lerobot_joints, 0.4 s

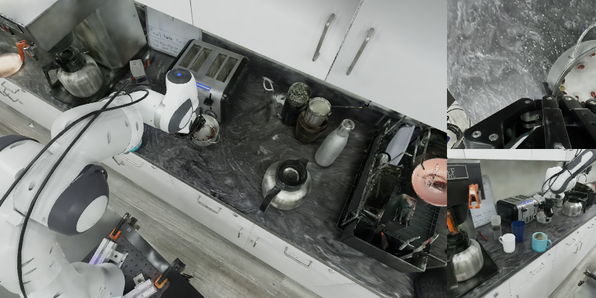R joints -4 19 16 -119 -6 137 122, 572 116 71, 0 2 -100, 95 -32 -1, 4. Camera 245 -328 1021, 34 29 -89, 65 -76 0
{"j1.pos": -4.3, "j2.pos": 18.9, "j3.pos": 15.9, "j4.pos": -119.4, "j5.pos": -6.1, "j6.pos": 137.1, "j7.pos": 122.4, "grip.pos": 4}

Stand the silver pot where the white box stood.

{"j1.pos": 5.1, "j2.pos": 17.7, "j3.pos": 17.6, "j4.pos": -121.9, "j5.pos": -11.3, "j6.pos": 139.9, "j7.pos": 138.6, "grip.pos": 0}
